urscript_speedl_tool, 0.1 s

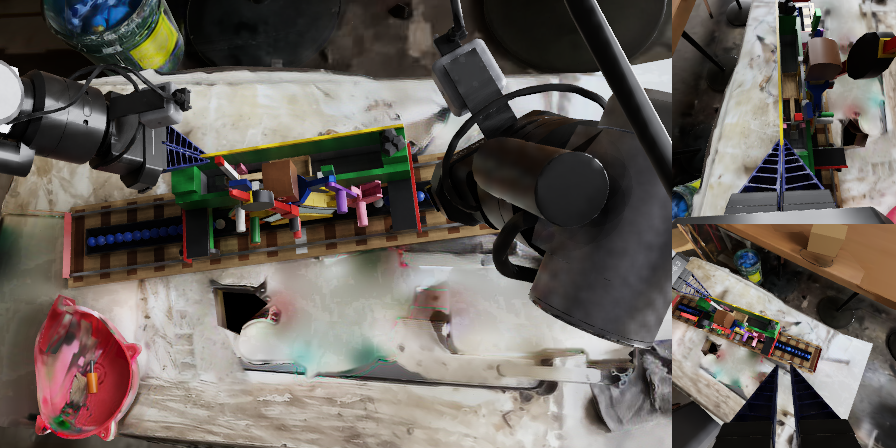R 32 578 224, -27 82 50, 88 0 47, 19. L -303 738 306, 57 82 6, 9 1 -100, 4. Camera 855, -16 95 27, 99 17 0

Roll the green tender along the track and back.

speedl(in_tool([0.000, 0.000, 0.000, 0.00, 0.00, 0.00]), a=5) # right
rq_move(209) # right
speedl(in_tool([-0.045, -0.001, -0.031, 0.00, 0.00, 0.00]), a=5) # left
rq_move(255) # left
